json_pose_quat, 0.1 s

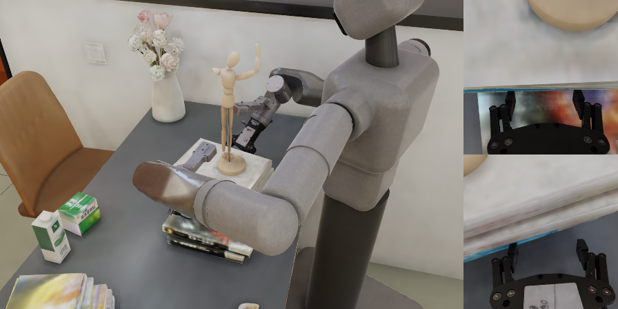R 341 108 90, 9 78 -61, 99 -11 0, 70. L 274 299 94, 11 -66 -74, -99 -17 0, 70. Camera -317 921 892, 50 -62 -60, -78 -63 0
{"right": {"position": [0.341, 0.108, 0.090], "rotation": [0.294, -0.671, -0.597, -0.327], "gripper": 0.070}, "left": {"position": [0.274, 0.299, 0.094], "rotation": [0.230, 0.714, -0.603, 0.274], "gripper": 0.070}}

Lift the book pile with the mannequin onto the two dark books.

{"right": {"position": [0.322, 0.137, 0.107], "rotation": [0.319, -0.642, -0.612, -0.333]}, "left": {"position": [0.265, 0.289, 0.105], "rotation": [0.245, 0.700, -0.604, 0.291]}}
